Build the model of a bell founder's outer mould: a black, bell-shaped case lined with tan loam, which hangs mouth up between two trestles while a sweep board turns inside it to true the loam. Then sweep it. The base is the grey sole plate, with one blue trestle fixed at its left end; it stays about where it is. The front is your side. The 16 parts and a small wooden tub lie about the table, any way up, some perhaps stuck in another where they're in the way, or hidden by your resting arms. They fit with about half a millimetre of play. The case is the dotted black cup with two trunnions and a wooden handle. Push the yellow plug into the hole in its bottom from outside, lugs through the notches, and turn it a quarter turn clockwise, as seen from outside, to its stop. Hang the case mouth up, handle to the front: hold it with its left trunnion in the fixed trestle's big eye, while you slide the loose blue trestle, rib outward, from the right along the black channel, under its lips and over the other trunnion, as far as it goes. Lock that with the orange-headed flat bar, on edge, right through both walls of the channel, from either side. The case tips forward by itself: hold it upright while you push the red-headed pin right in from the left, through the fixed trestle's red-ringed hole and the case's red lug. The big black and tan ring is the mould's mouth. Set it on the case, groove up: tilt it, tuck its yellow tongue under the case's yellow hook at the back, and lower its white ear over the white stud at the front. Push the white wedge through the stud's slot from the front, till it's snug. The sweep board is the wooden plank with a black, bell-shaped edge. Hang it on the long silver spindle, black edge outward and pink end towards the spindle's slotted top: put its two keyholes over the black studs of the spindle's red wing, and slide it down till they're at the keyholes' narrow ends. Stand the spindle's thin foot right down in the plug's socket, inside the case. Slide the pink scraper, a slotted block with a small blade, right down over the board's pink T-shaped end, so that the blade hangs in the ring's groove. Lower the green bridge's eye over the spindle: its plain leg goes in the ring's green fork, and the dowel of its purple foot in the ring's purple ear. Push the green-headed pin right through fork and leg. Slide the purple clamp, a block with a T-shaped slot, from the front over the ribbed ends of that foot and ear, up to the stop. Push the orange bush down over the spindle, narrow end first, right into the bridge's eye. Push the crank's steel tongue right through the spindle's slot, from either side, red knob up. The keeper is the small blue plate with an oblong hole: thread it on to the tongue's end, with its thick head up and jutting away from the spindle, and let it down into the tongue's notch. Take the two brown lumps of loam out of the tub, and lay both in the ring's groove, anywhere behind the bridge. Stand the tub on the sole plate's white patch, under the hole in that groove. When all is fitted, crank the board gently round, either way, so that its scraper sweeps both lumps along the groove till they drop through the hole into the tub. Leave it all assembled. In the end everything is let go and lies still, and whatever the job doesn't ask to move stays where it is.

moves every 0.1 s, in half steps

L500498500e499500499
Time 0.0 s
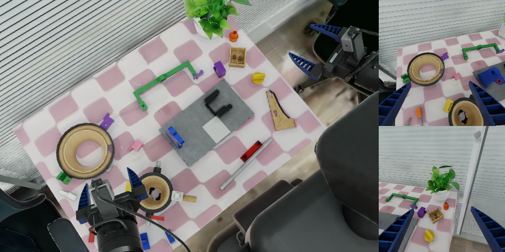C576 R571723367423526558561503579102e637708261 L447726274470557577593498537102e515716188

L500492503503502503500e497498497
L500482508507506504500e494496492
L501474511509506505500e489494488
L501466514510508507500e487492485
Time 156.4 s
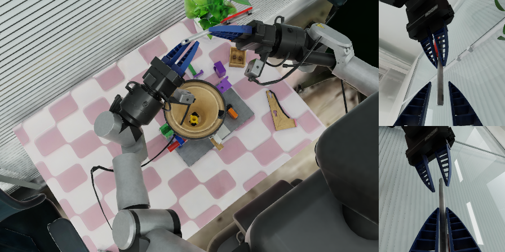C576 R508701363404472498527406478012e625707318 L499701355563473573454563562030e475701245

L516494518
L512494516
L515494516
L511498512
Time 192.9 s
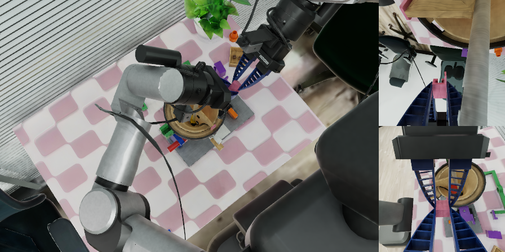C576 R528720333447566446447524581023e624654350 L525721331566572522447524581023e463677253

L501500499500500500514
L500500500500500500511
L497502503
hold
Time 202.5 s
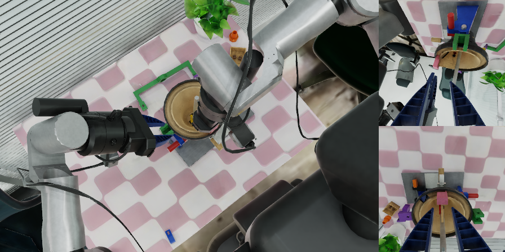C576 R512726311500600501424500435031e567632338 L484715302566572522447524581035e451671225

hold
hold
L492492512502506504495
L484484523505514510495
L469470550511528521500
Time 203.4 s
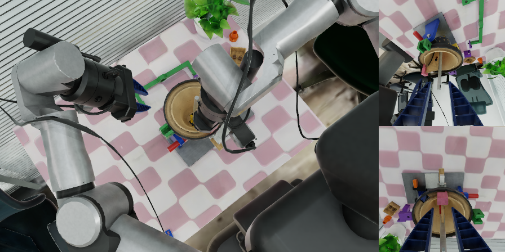C576 R512726311500600501424501435031e567632338 L471709320549587510481500598031e459659254

L462508566513542533500e567442596
L470544548514542535500e547474559
L472572537517544537500
L479602524515546537500
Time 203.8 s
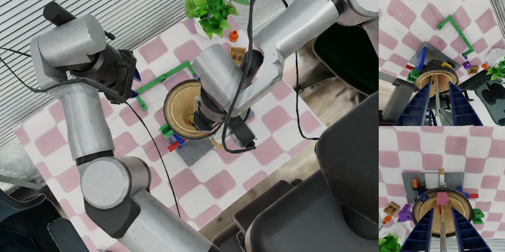C576 R512726311500600501424501435031e567632338 L464719330528596508516487598031e467656265

L487614520515548537500
L488620516515550537500
L488620513514550535500
L488620513514548535500
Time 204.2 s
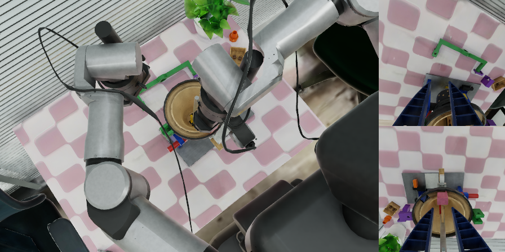C576 R512726311500600501424501435031e567632338 L461743336504599515554485583031e466666262

L489622515516548536500
L492618515514548535500
L492614512513546533500
L496584507508534524500e514554488
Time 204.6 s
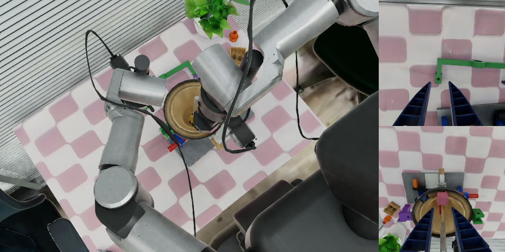C576 R512726311500600501424501435031e567632338 L458765340486595527580495559031e467676259

L501560501505522515500e514542491
L502528504505510507500
L501512496
hold
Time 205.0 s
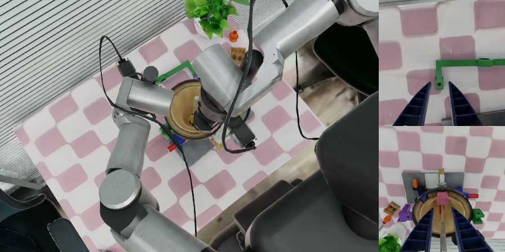C576 R512726311500600501424501435031e567632338 L458770340484594530585498553031e469681258

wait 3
L494520503
L489538509
L490544508
L495536509
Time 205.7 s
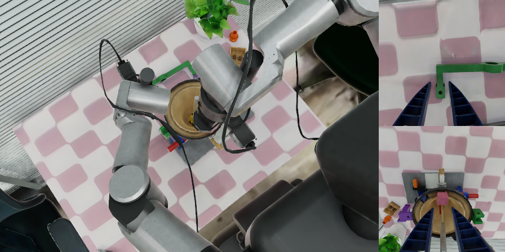C576 R512726311500600501424501435031e567632338 L456777342483594531585498553031e473684261

L497528506
L499522504
L499514504
L499508504
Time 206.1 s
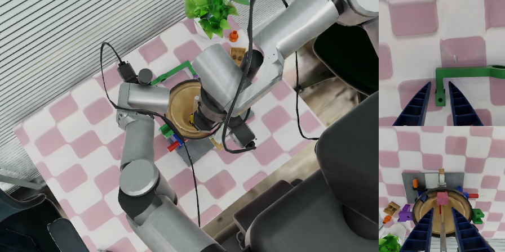C576 R512726311500600501424501435031e567632338 L455781342483594530585498553031e477686264

L500504503499498499470
L501500501499500499470
L501498501500500500484
L500498500500500500490
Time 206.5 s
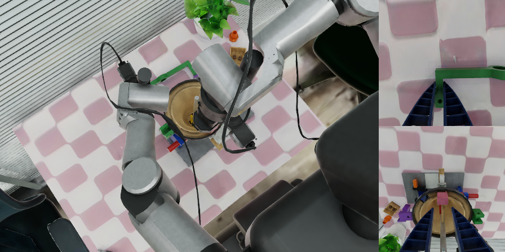C576 R512726311500600501424501435031e567632338 L456781343484594530585498553012e478686265

L500498500500500500490
L500500500500500500490
hold
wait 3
R500488500496510496521
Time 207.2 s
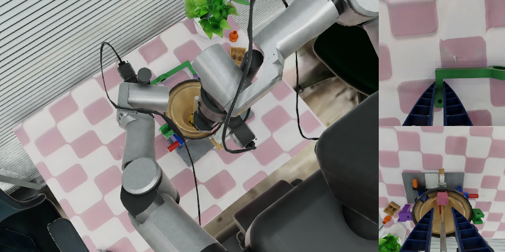C576 R512725311501600500423501436036e567632338 L455781343484594530585498553012e478686264

R500478500491518495521
R496454502484534494512
R499438501478548488500
R492426503474554487500
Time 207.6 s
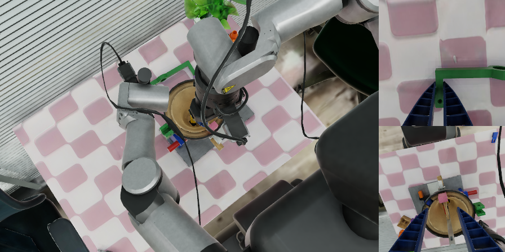C576 R513716310507599485409501459052e569630339 L456781343484594530585498553012e478686264

R493426502474556487500e511474497
R492426503474556487500e514470496
R495426509475556486500
R493426507475558486500
